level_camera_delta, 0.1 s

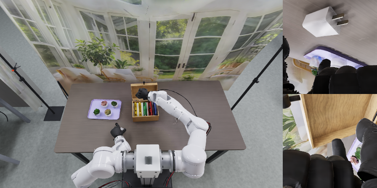R -23 1122 777, -15 93 32, 86 29 -43, 30, tips 9 -121 196, 12 -165 192, -2 -123 118, 10 -123 107, 24 -120 99. L -210 1307 543, 34 71 62, -87 0 49, 57, tips -38 105 201, -32 175 200, -28 122 116, -12 121 111, 6 120 103. Camera 1365, -2 82 57, 100 2 0

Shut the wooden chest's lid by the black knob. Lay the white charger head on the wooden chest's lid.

R512468536516476481505t499501501i499498501 L500500500500500500502
